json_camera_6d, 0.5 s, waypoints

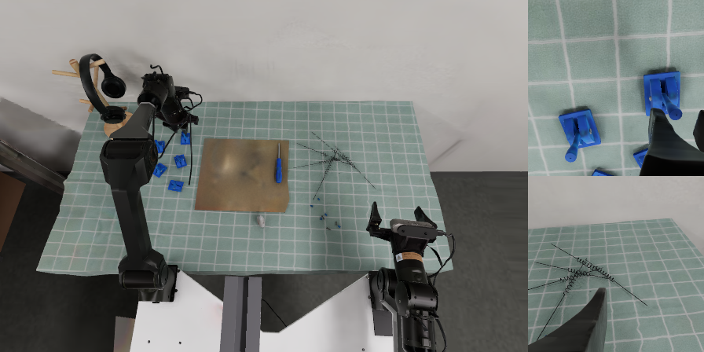R 330 83 735, 11 -73 68, 99 10 -5, 100. L -276 -156 979, -1 38 92, 99 16 -6, 26. Camera 910, 0 -38 -92
{"right": {"position": [0.330, 0.083, 0.735], "rotation": [0.037, -0.677, -0.735, 0.994, 0.104, -0.045], "gripper": 0.100}, "left": {"position": [-0.276, -0.156, 0.979], "rotation": [0.169, -0.910, 0.379, 0.986, 0.158, -0.059], "gripper": 0.026}}

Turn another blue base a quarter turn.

{"right": {"position": [0.330, 0.083, 0.735], "rotation": [0.037, -0.677, -0.735, 0.994, 0.104, -0.045], "gripper": 0.100}, "left": {"position": [-0.274, -0.143, 1.006], "rotation": [0.172, -0.910, 0.378, 0.985, 0.161, -0.060], "gripper": 0.026}}
